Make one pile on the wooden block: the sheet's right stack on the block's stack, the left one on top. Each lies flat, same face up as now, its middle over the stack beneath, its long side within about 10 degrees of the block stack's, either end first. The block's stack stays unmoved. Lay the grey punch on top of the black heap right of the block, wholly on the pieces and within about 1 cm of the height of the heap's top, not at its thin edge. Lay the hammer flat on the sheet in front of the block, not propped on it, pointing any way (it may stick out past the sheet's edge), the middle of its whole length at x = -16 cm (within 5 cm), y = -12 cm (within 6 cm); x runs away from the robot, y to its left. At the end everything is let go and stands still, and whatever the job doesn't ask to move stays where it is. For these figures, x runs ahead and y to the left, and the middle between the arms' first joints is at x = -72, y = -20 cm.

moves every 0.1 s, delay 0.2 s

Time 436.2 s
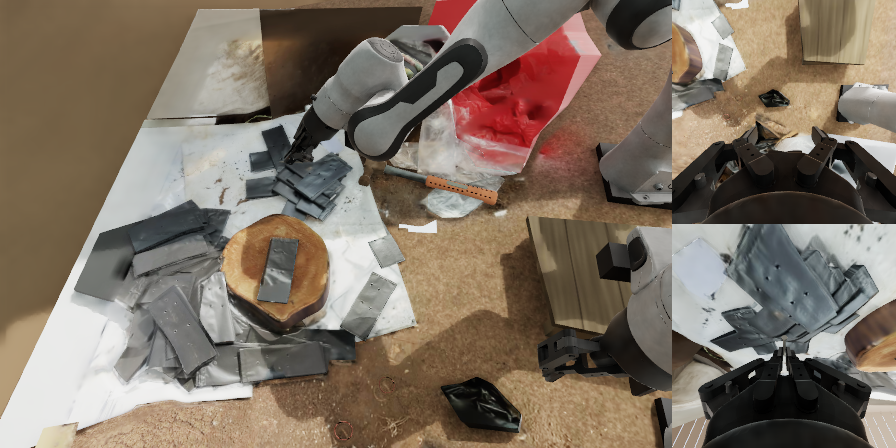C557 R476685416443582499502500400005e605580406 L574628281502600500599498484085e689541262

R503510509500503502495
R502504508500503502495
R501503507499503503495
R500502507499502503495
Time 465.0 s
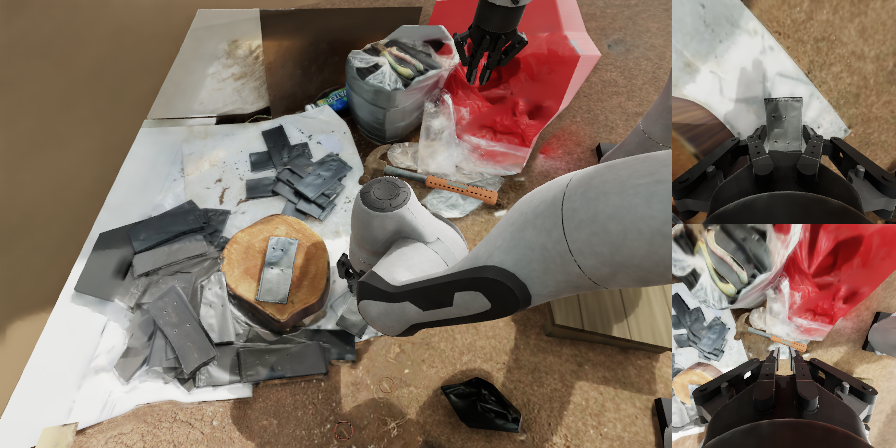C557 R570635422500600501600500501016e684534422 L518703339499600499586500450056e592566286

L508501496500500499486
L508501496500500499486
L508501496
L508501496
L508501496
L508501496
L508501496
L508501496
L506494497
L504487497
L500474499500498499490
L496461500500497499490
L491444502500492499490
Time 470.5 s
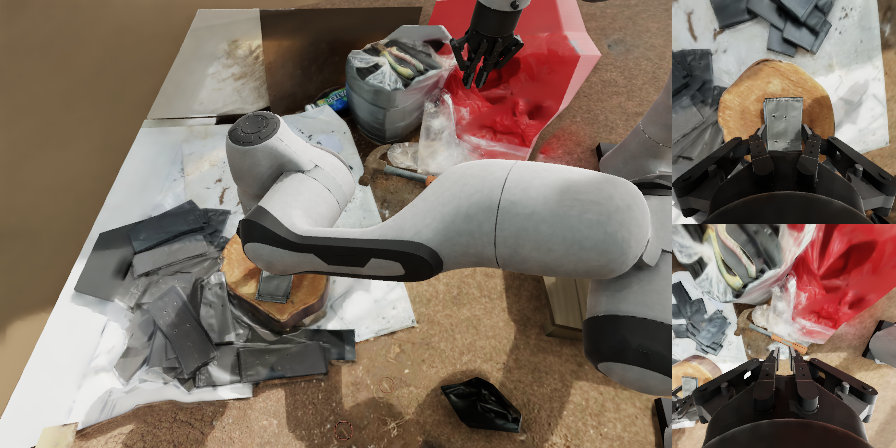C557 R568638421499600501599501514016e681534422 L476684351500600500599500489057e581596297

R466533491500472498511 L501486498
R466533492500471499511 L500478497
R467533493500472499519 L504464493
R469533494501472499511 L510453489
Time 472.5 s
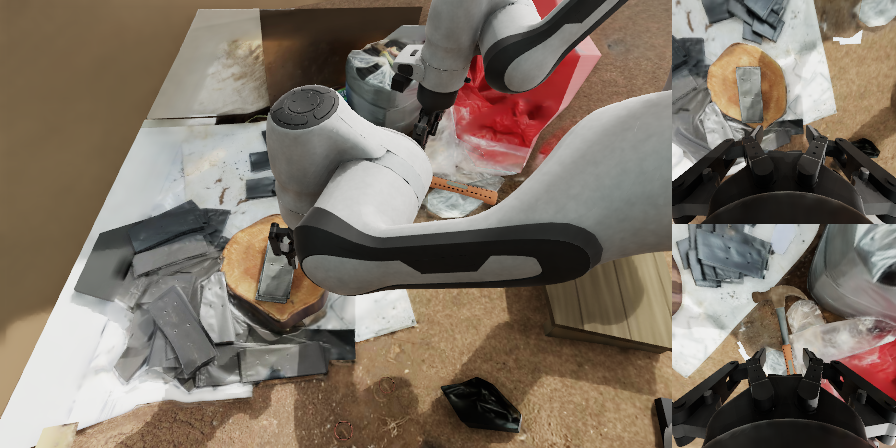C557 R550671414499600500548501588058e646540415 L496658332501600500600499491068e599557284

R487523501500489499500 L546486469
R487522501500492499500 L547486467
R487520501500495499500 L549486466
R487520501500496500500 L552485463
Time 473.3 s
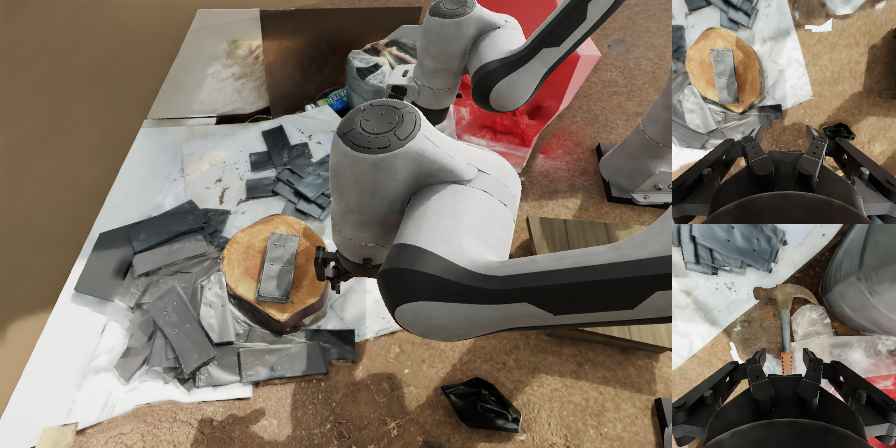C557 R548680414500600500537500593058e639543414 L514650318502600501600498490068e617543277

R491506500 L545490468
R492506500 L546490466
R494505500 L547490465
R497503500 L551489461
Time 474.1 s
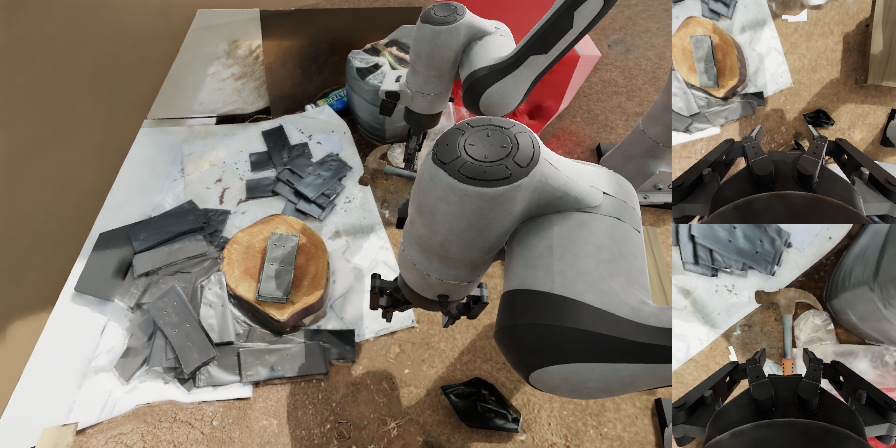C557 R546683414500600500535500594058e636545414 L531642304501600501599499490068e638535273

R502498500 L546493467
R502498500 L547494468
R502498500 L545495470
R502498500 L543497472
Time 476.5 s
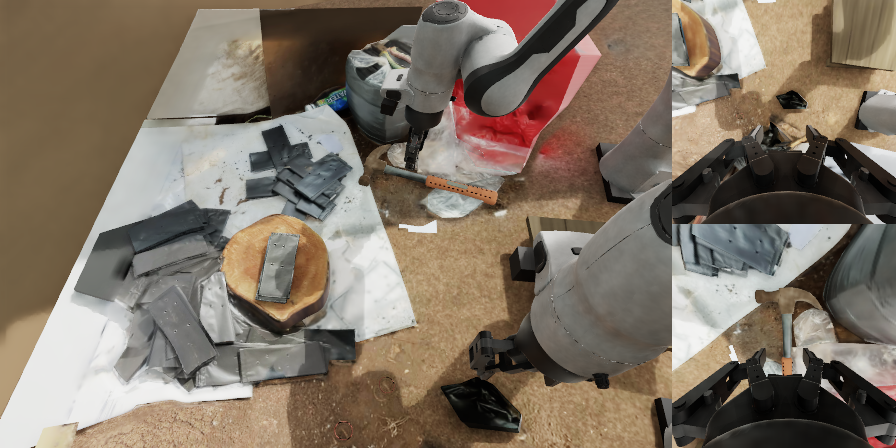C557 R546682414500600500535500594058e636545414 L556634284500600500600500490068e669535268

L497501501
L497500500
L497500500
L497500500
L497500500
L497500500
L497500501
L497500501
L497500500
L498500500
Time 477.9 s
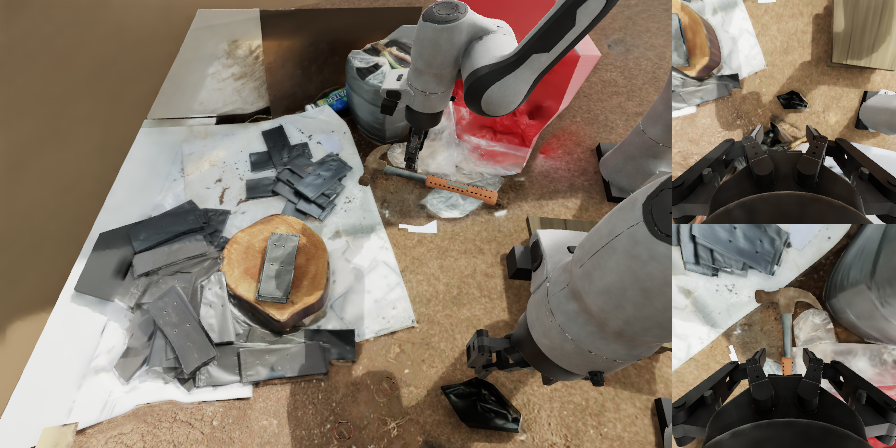C557 R546682414500600500535500594058e636545414 L555634284500600500600500490068e669535269

R499507501501500500494
R499514502501500500494
R499524504
R498532505
R497529505
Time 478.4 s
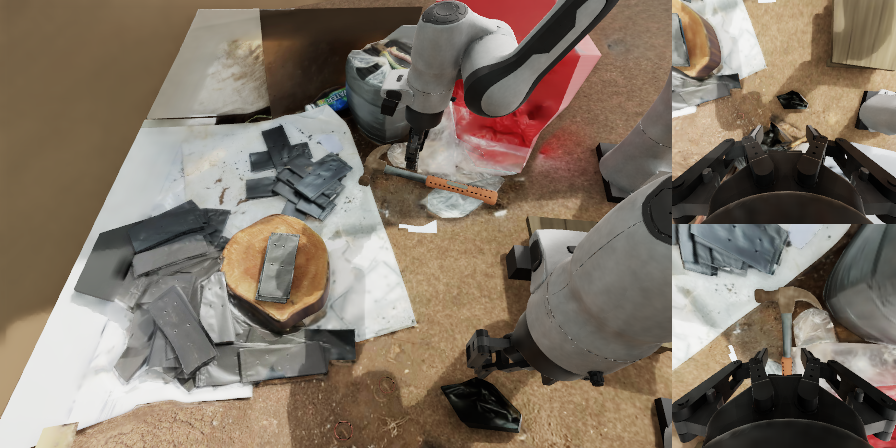C557 R546683415500600500535500594052e636545414 L555634284500600500600500490068e668535269

R496529504
R495526502
R494524501
R494522501
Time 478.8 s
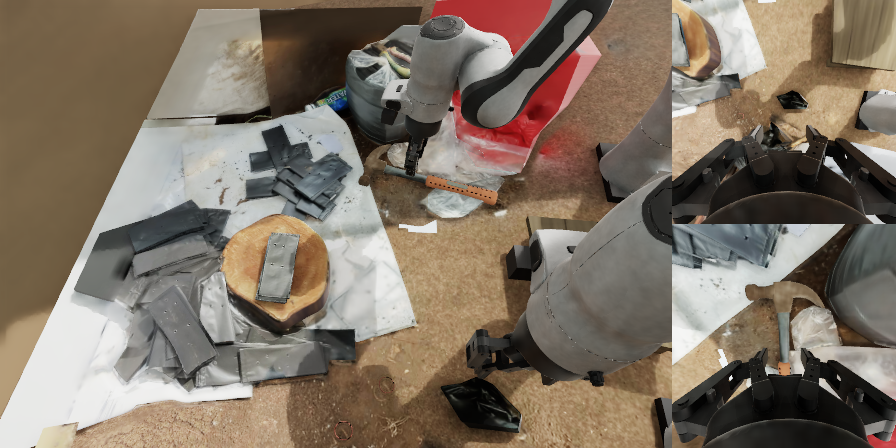C557 R547690416501600501536499593052e632548413 L555634284500600500600500490068e668535269

R493520501
R493518501
R492515501
R492515501
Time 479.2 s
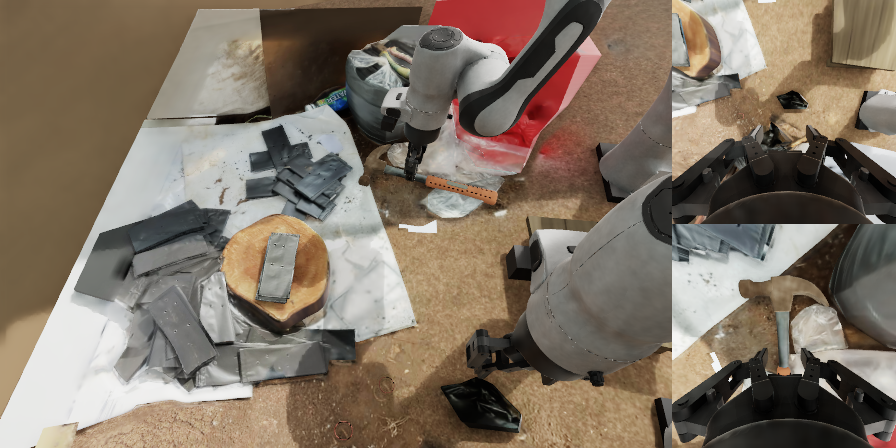C557 R548694416501600501536499593052e629550413 L555634284500600500600500490068e668535269

R491515500
R491513500
R491512500
R491509500499499501460
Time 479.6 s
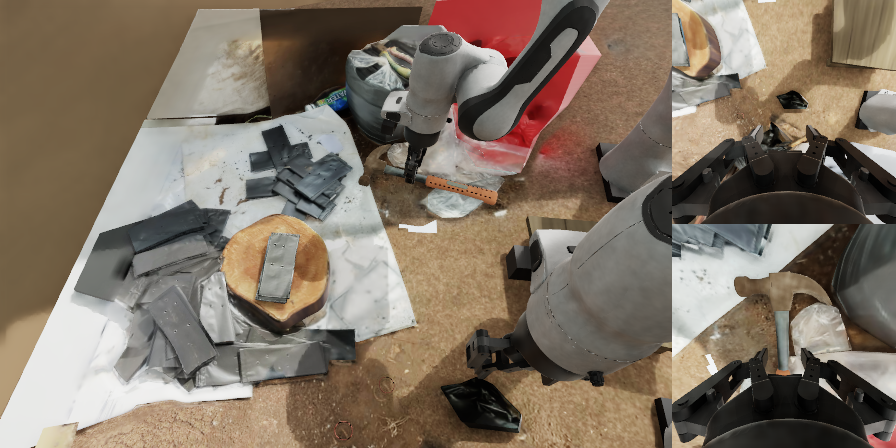C557 R548697416501600501536499593052e628551413 L555634284500600500599500490068e668535269

R491507501499499501460
R491506501500499501460
R492506500500499501464
R492506497500498501473
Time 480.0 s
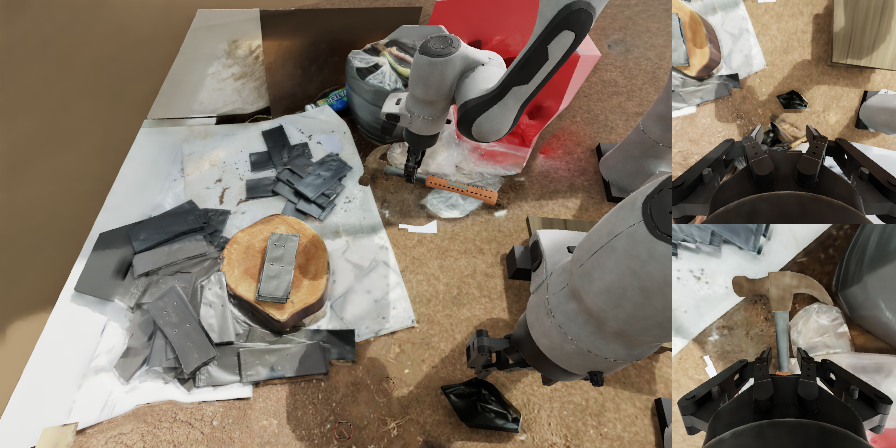C557 R548698417500600501536499593035e627551413 L555634284500600500599500490068e668535269

R493507498500498500482
R494507499500499500485
R494507499500500500485
R494507499500500500485
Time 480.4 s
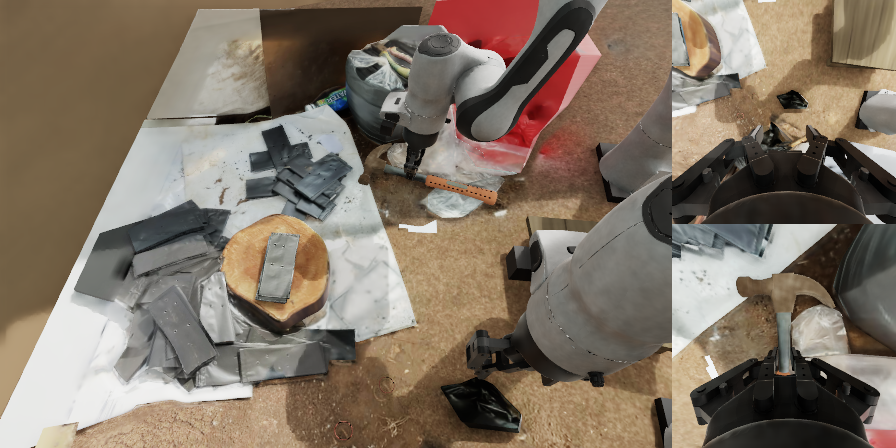C557 R547697416500600500535500594019e627551413 L555634284500600500600500490068e668535269

R494507499
R494507499
R494507499
R496500499
R498493498
R500479496
R503466493
R501454481500507500490
R499444470500515500490
R494448461500520500490
R489457456501523500490
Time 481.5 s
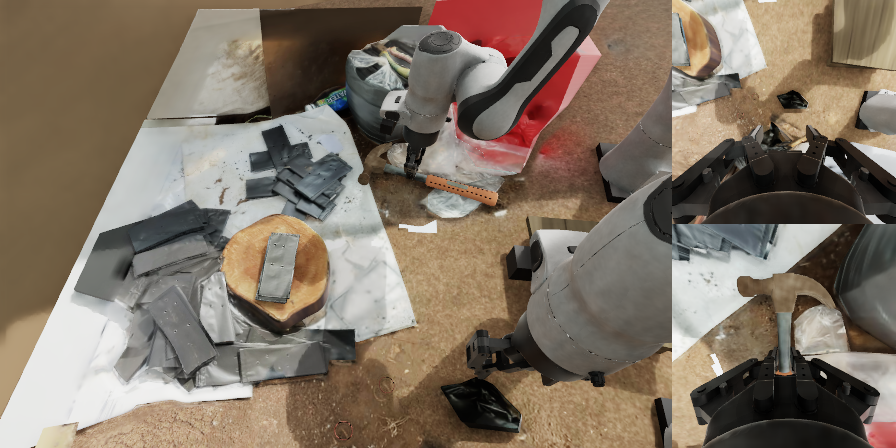C557 R547694414500600500537500593019e629550413 L555634284500600500600500490068e669535269

R489468465501520499490
R486478467502520499490
R483484469502522499490
R482487474502519499490
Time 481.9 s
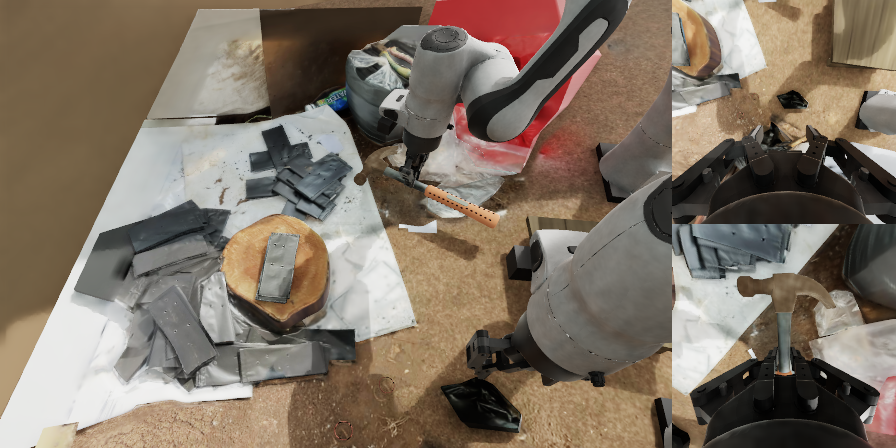C557 R544686400499600499554501584019e633548409 L555634284500600500600500490068e669535269

R479490470502520499490
R476491467502522499490
R478491471502520499490
R476490467501521499490
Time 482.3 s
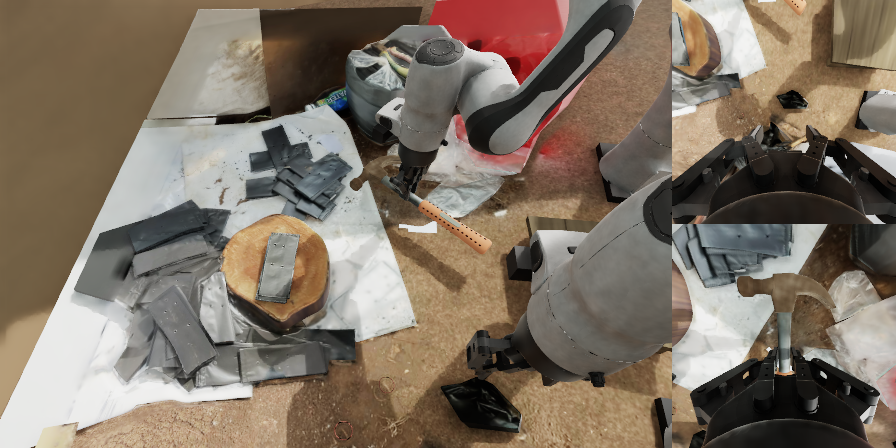C557 R541685391499600499569501572019e631549405 L555634284500600500600500490068e669535269

R475490464501522499490
R477489469501520499490
R475489466501521499490
R474489464501522499490
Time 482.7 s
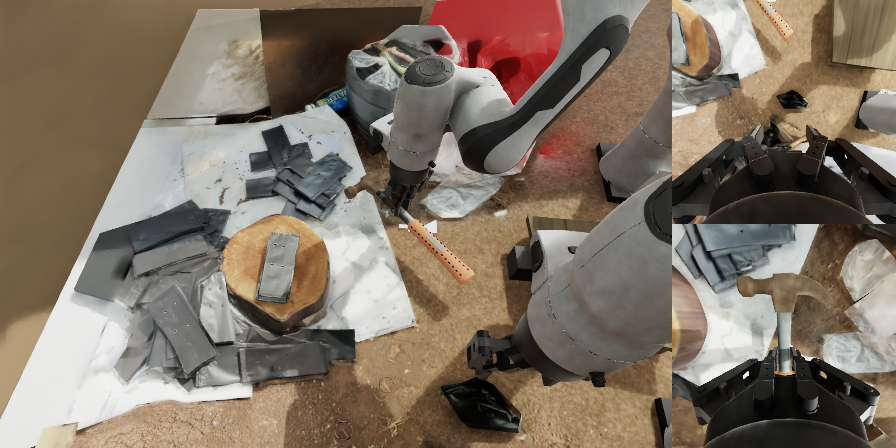C557 R535686380499600499581501558019e628553401 L555634284500600500600500490068e669535269

R477488469502520499490
R475490466502521499490
R474491463502522499490
R476491468501520499490
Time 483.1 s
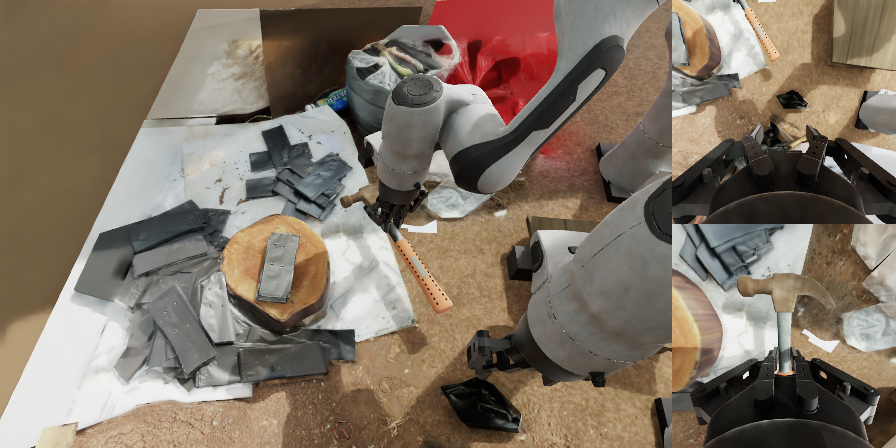C557 R530686370500600499591501542019e625557396 L555634284500600500600500490068e669535269

R476498468501517500490
R477503471502514500490
R479505474502512499490
R483501483502509499490
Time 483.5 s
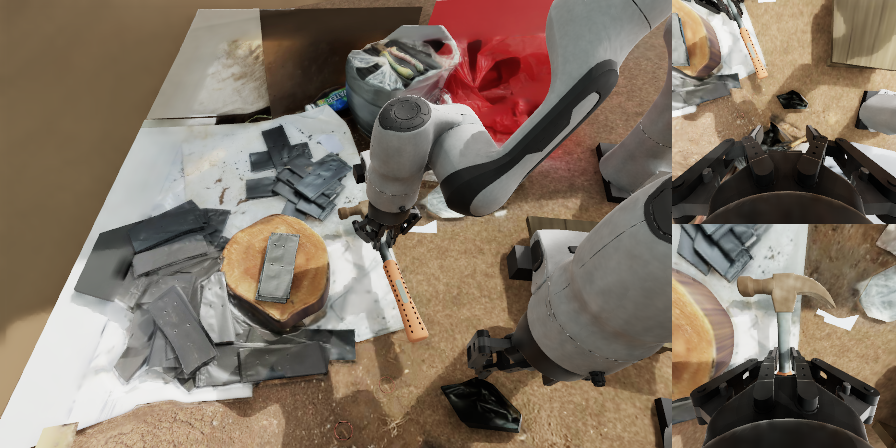C557 R526688360500600499597501526019e622562391 L555634284500600500600500490068e669535269

R486501489502506499490
R488500494502504500490
R490500496501504500490
R491499496501503500490
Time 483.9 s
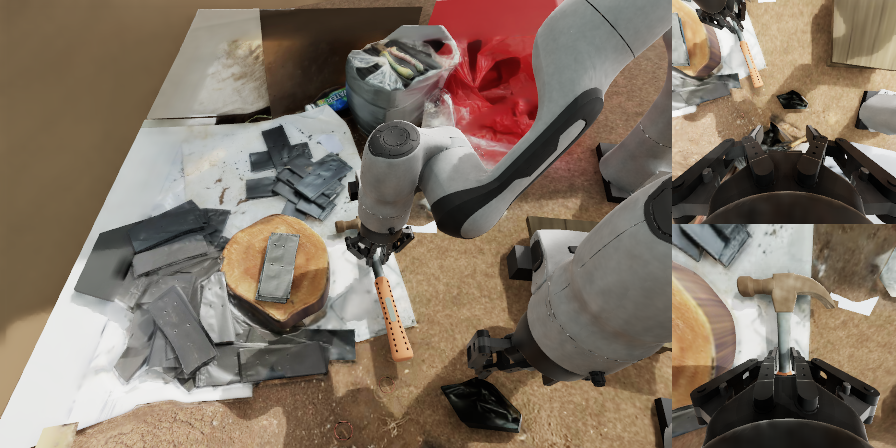C557 R523694355500600499598500520019e618568388 L555634284500600500600500490068e669535269

R491497496501503500490
R491493496501503501490
R492493496501503501490
R493496497501503501490
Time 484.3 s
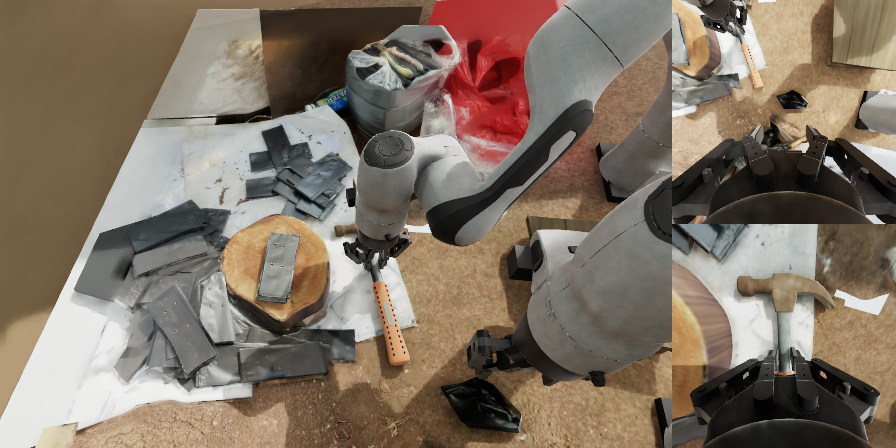C557 R522697354501600500598499520019e617571387 L555634284500600500600500490068e669535269

R493499497501503501490
R493501497501503501490
R493501497501503501490
R493501497501503501490
R493501497501503501490
R493501497501503501490
R494501497
R494501498
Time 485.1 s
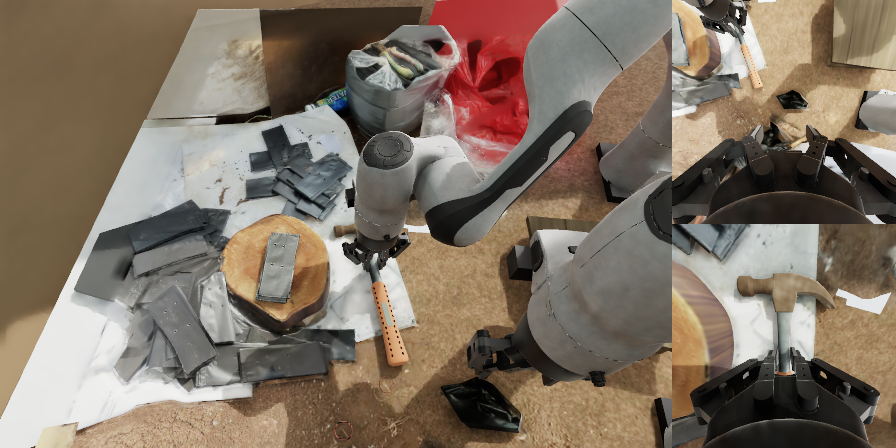C557 R522697354501600500598499519019e616571387 L555634284500600500600500490068e669535269

R495501498
R495501498
R495501498
R497501499
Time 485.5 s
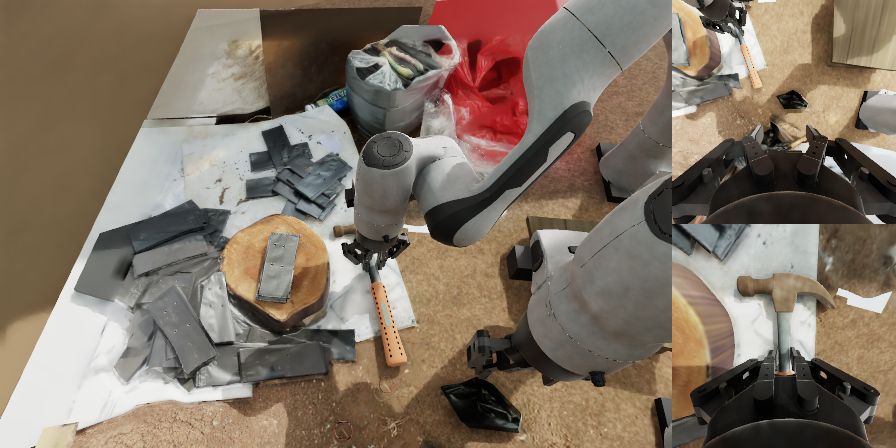C557 R521697354501600500598499518019e616572386 L555634284500600500600500490068e669535269

R498501499
R498501500
hold
hold
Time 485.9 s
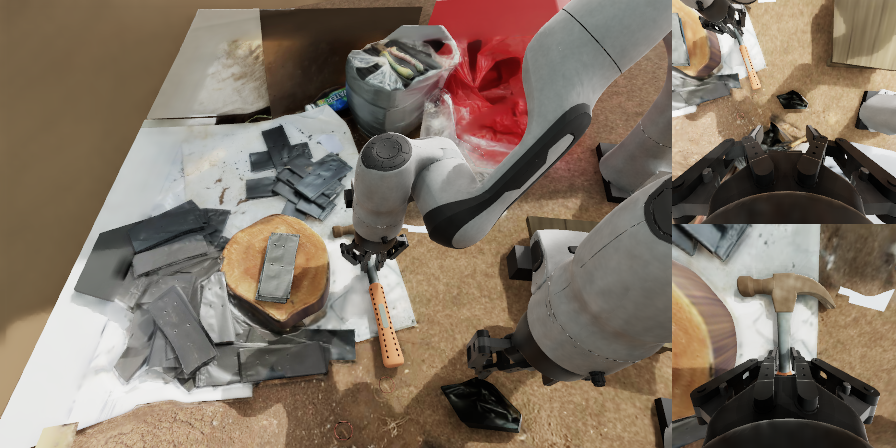C557 R521698353500600500598500518019e616572386 L555634284500600500600500490068e669535269

hold
hold
hold
R500501501500500500525
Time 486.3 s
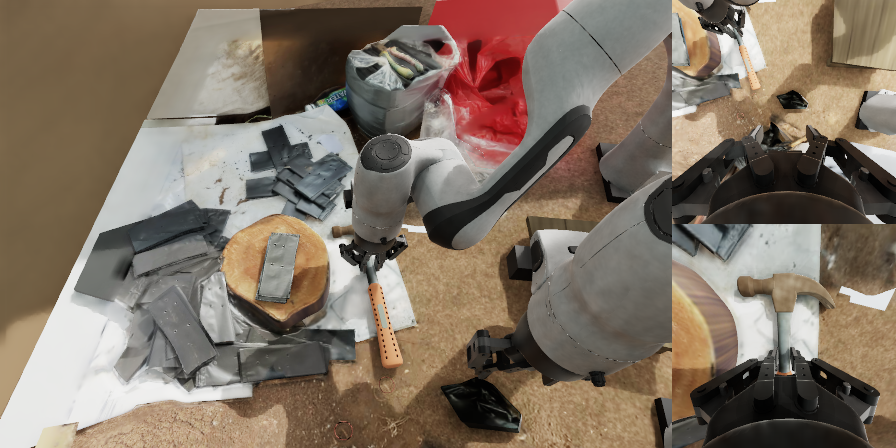C557 R520698353500600500599500517019e616573386 L555634284500600500600500490068e669535269

R500501501500500500525
R500500501500500500524
R502499501500499500516
R502489502500499500507
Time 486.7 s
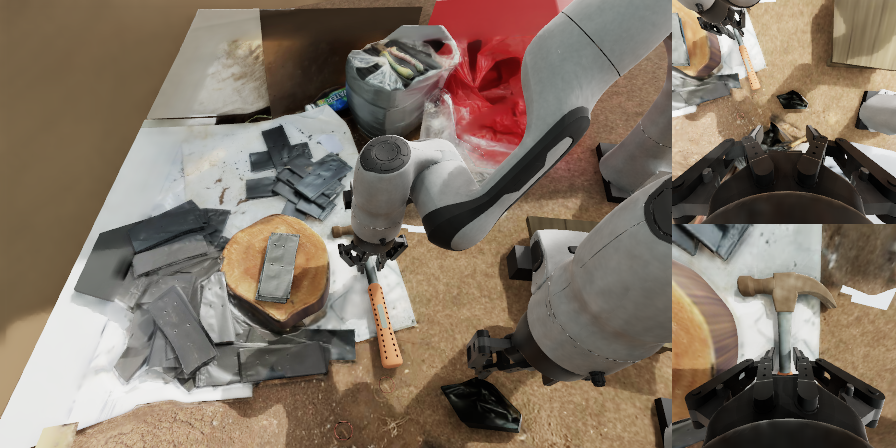C557 R520698353500600501599500517032e616573385 L555634284500600500600500490068e669535269

R503481502
R504468502
R506457503
R513443506500499498507
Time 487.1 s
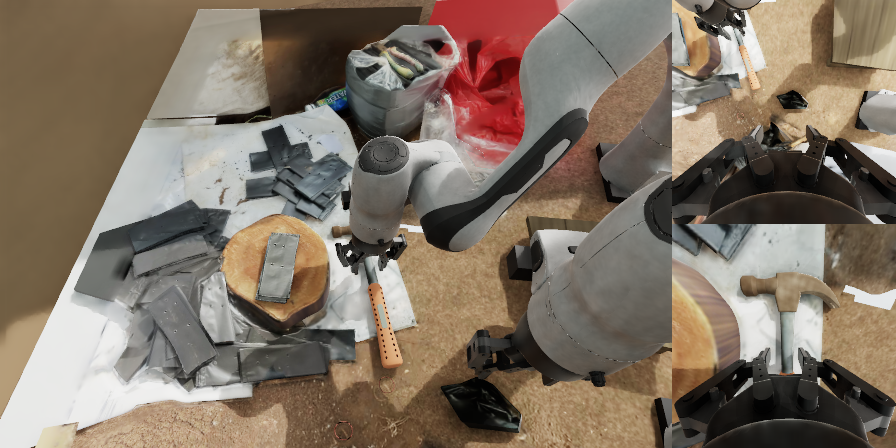C557 R519698353499600500599501517044e616573385 L555634284500600500600500490068e669535269

R519434510501499497507
R530430517501499497521
R539430524502499498516
R551436532502499498529
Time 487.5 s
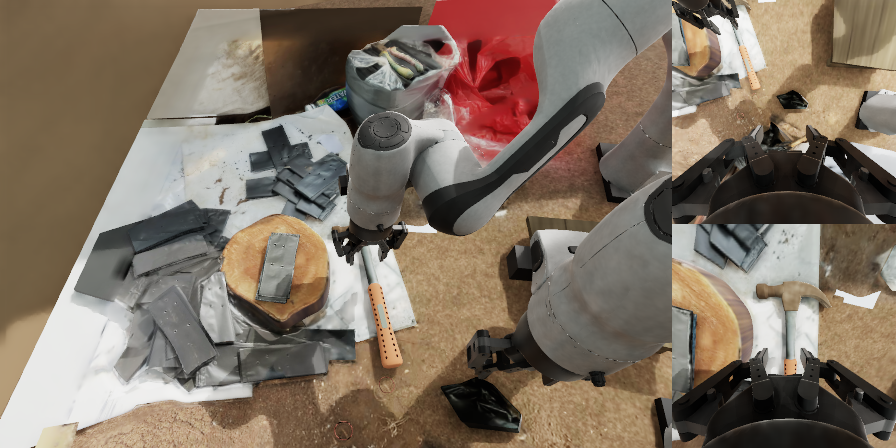C557 R517684352498600499599502517052e619567387 L555634284500600500600500490068e669535269

R547455528502499497521
R553459530502499497513
R553465530502499497507
R555465531502498497500
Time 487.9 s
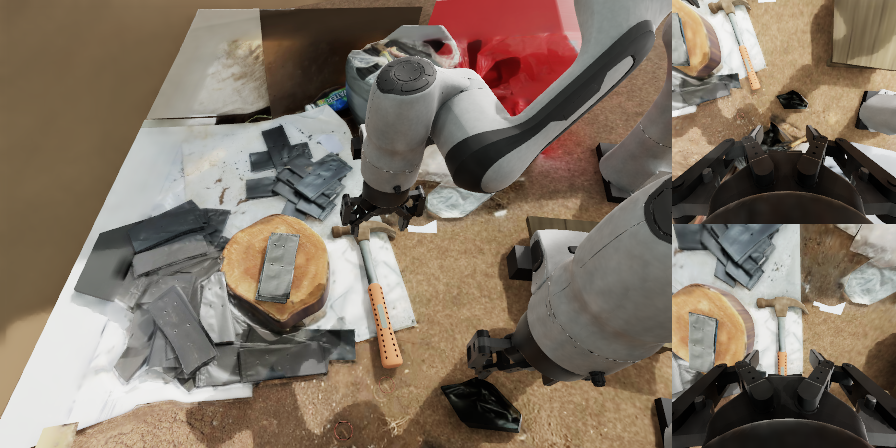C557 R523668357498600499599502516081e628556392 L555634284500600500600500490068e669535269

R552467529502498498500
R548470526502498498500
R540479520502498498500
R532487515502499498500
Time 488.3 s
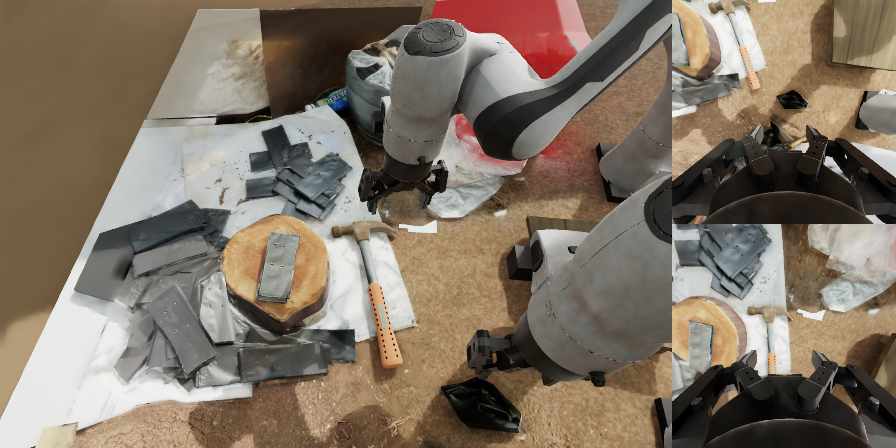C557 R531659364498600499599502516085e636548397 L555634284500600500600500490068e669535269

R526493511502499498500
R522497509502498498500
R519497508502498498500
R518497508502498498500
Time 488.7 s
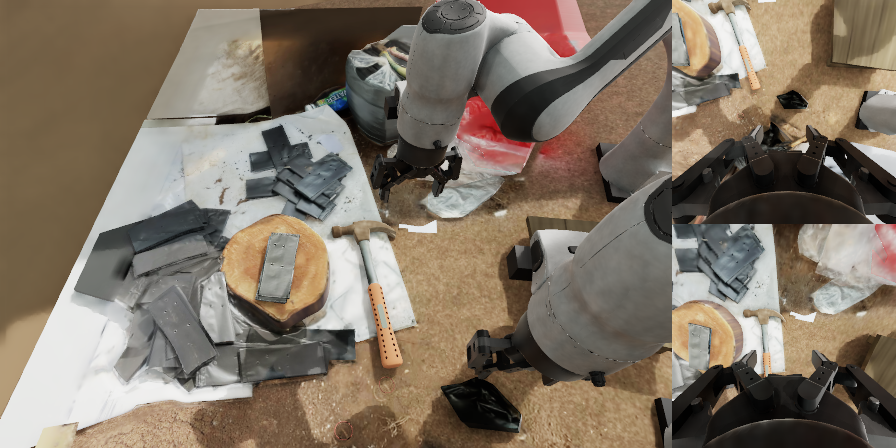C557 R536656366499600499599501516085e641544400 L555634284500600500600500490068e669535269

R516496506
R512495504
R508496502
R503498501
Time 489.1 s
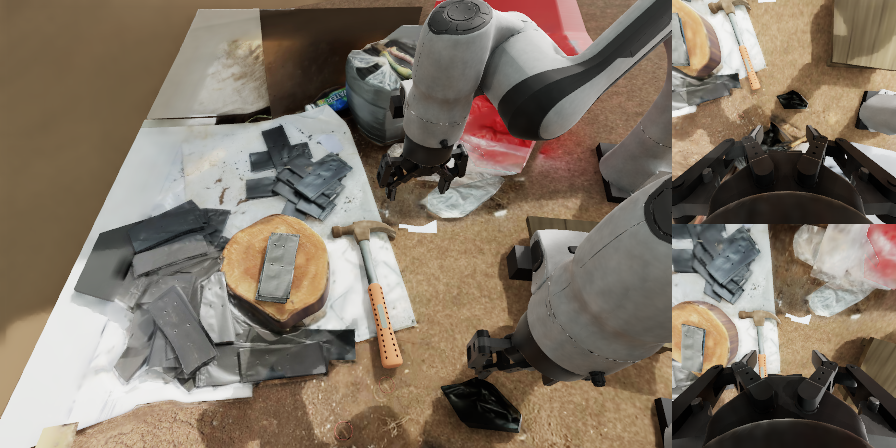C557 R539655367500600500599500517085e642543401 L555634284500600500600500490068e669535269

hold
R498502499
R497503499
R497503499
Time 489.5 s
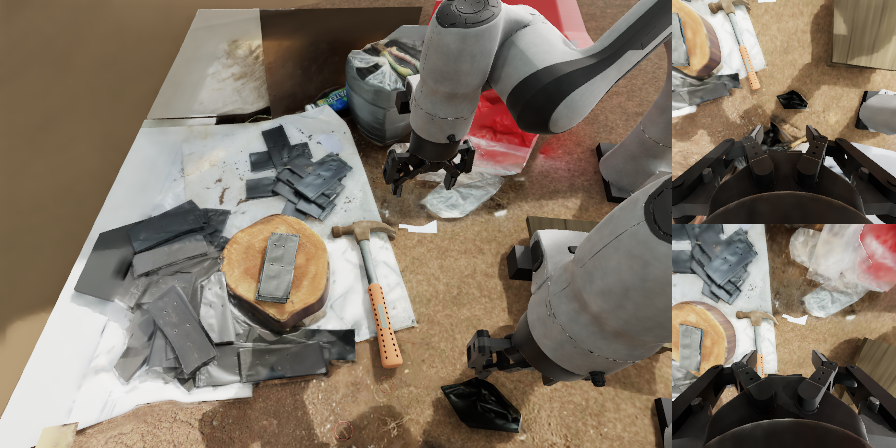C557 R541654368501600500598499518085e644542402 L555634284500600500600500490068e669535269

R497502499
R497502499
R497502499
R497502499
R497502499
R497501499
R496501499
R496500500
R496499500
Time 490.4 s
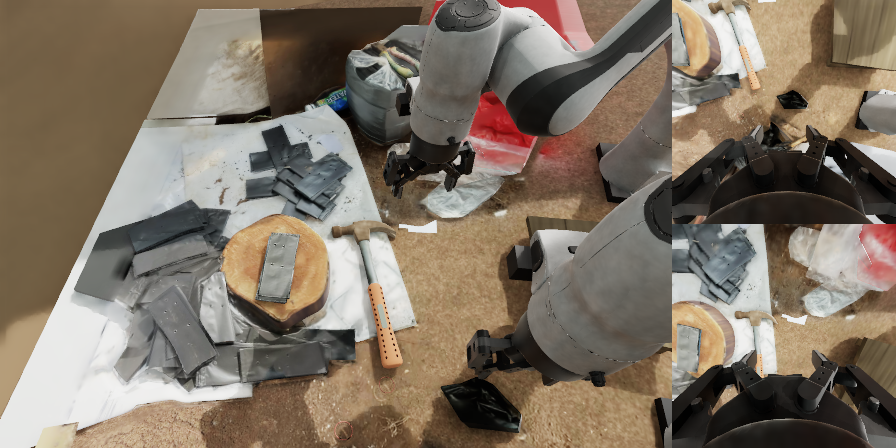C557 R541655368501600501598499518085e644542402 L555634284500600500600500490068e669535269

R497499500
hold
hold
hold
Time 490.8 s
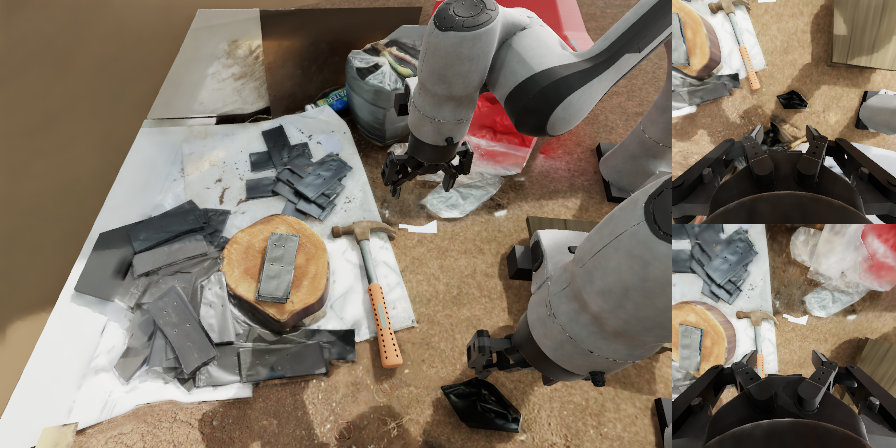C557 R540655368501600501598499518085e644543402 L555634284500600500600500490068e669535269

hold
hold
hold
hold
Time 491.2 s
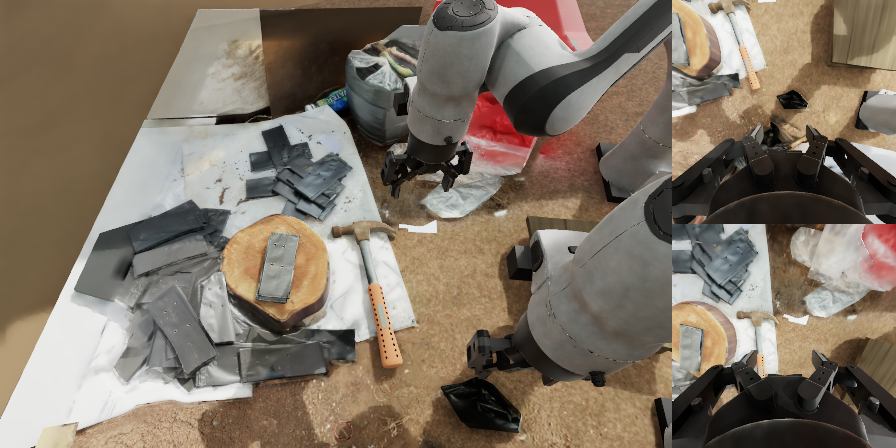C557 R540655368501600501598499517085e643543402 L555634284500600500600500490068e669535269

hold
hold
hold
hold
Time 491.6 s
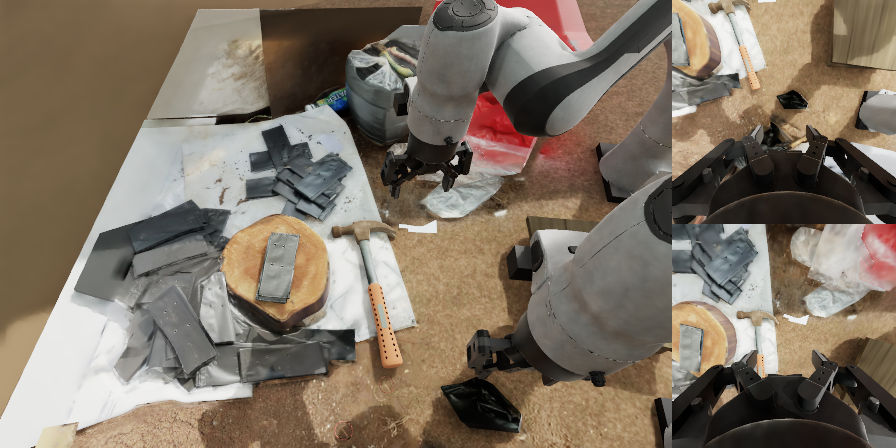C557 R540655368501600501598499517085e643543402 L555634284500600500600500490068e669535269

hold
hold
hold
hold
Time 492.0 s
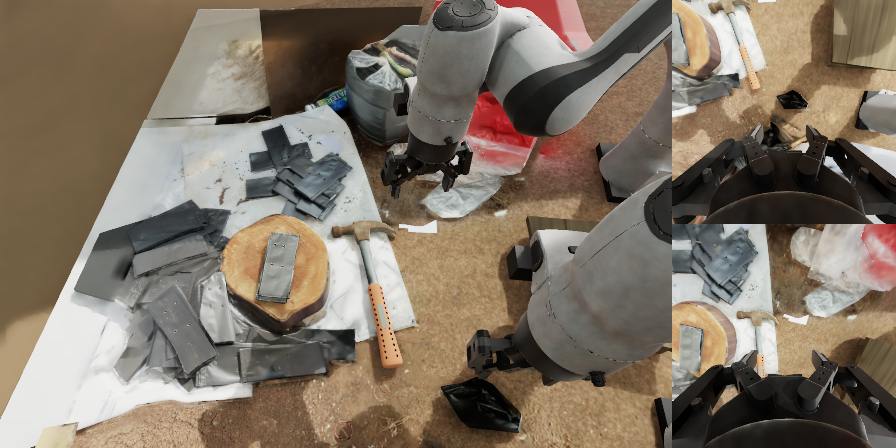C557 R540655368501600501598499517085e643543402 L555634284500600500600500490068e669535269

done
